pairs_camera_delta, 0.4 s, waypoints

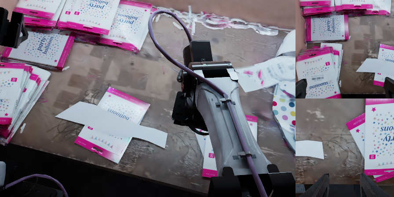R 109 56 763, 3 37 93, 97 22 -11, 35. L -304 -141 667, 11 0 99, 97 21 -11, 90. Camera 833, 0 -47 -88

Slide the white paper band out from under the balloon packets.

R: position x=-34 y=+18 z=+43 rotation rx=-3.9 ry=+0.3 rz=+1.6 grip=-1
